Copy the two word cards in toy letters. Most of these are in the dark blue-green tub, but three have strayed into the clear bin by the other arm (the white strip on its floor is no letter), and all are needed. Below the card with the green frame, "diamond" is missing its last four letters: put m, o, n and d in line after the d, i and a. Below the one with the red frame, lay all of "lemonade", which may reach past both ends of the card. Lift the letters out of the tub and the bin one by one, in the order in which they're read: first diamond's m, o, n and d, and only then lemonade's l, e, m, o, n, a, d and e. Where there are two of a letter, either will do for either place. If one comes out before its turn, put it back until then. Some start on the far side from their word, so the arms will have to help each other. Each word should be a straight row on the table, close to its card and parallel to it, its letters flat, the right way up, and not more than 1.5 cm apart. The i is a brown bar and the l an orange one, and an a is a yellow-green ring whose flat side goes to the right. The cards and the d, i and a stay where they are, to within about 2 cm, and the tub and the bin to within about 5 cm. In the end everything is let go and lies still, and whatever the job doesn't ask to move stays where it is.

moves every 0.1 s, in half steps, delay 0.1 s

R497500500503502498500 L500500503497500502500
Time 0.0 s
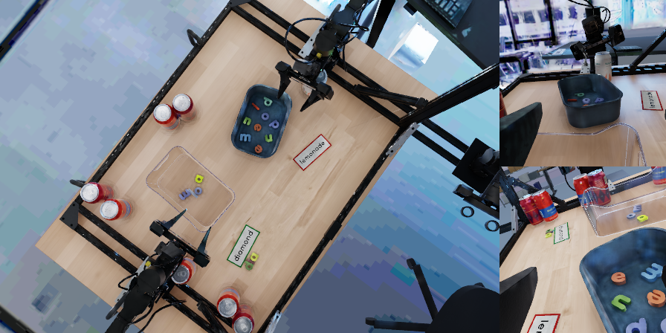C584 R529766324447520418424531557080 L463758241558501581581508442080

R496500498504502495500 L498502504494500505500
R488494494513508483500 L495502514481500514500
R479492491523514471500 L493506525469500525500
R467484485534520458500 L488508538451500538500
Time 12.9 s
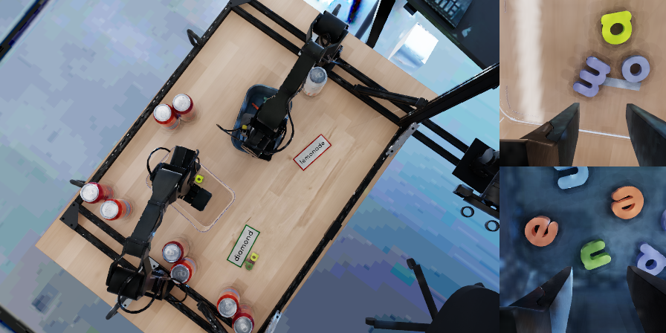C584 R515792307501600500527500596035 L447792262499600498589500454029

L500500503500382503500
L500500503500380503500
L498502504502380503500
L498502504504382505500
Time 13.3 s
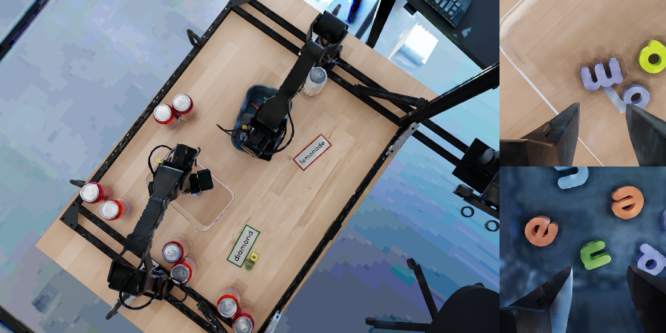C584 R515792307501600500527500596034 L448792261497600496594504533029

L500500503504382505500
L498500504504382505500
L500500503504382505500
L500500503504382505500
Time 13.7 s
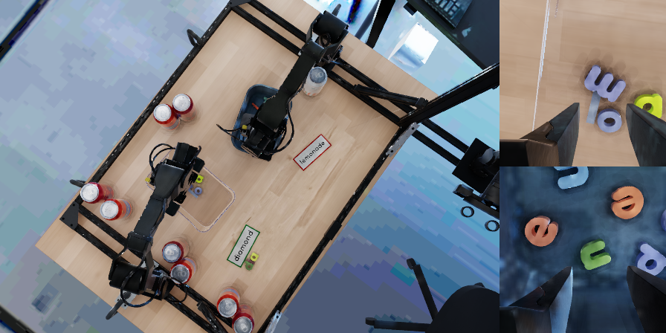C584 R515792307501600500527500596034 L449792262495600496540506592029

L500510503505386506500
L500518503507390507500
L498528501506416505500
L500534503504440502500
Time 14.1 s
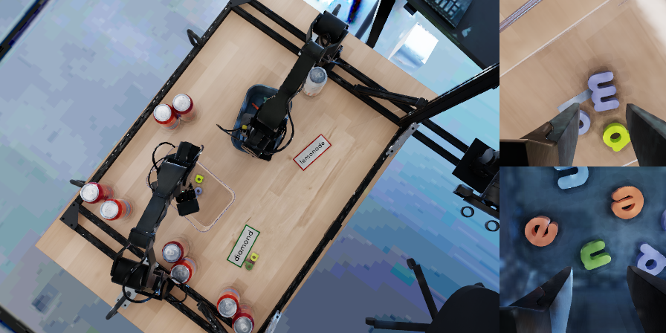C584 R515792307501600500527500596034 L449793263493600494472504596030

L500526500501472502500
L500514500498490501500
L499506498
hold
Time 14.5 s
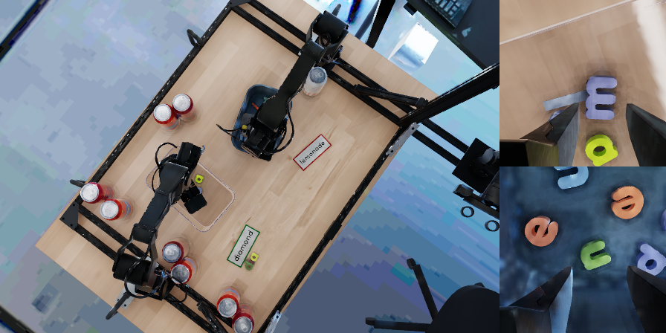C584 R515792307501600500527500596034 L450798264492600494447501585030

hold
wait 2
L502506499
L504508502503502500500
L504510502
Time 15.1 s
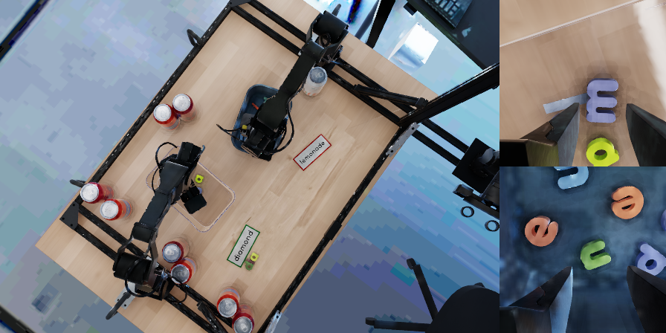C584 R515792307501600500527500596034 L449799264492599493447501585030

L504508502500502500500
L503504500
L500506500
L500508500
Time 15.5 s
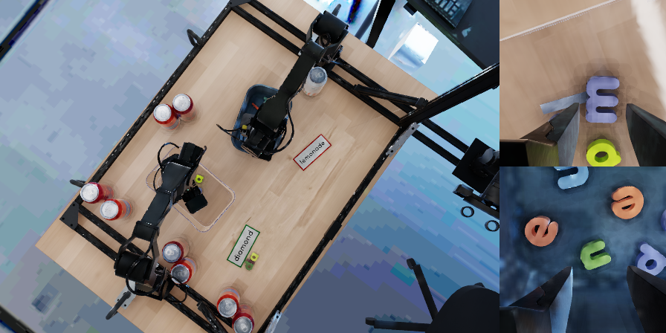C584 R515792307501600500527500596034 L450800264492600494448501585030

L502510499
L500508500
L500508500
L500508500
